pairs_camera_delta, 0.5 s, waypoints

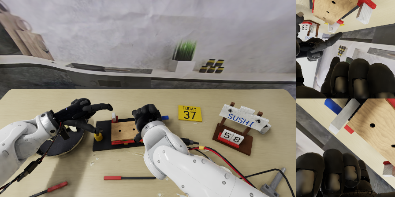R -7 105 630, -1 53 85, 10 85 -52, 87, tips -86 -107 182, -70 -226 187, -26 -129 97, -21 -133 86, 2 -125 79. L -160 77 576, 81 47 34, 33 -86 38, 64, tips -58 109 201, -34 186 202, -20 121 110, -9 124 99, -1 121 84. Camera 615, -1 -70 -72

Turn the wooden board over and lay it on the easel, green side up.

R: position x=+0 y=+0 z=+0 rotation rx=+0.0 ry=-0.1 rz=+0.0 grip=+1 thumb thumb_x=+0 thumb_y=+0 thumb_z=+0 index index_x=+0 index_y=+0 index_z=+0 | L: position x=-3 y=+10 z=-18 rotation rx=-12.1 ry=+7.5 rz=-14.7 grip=+12 thumb thumb_x=-7 thumb_y=-6 thumb_z=-1 index index_x=-6 index_y=+7 index_z=+0
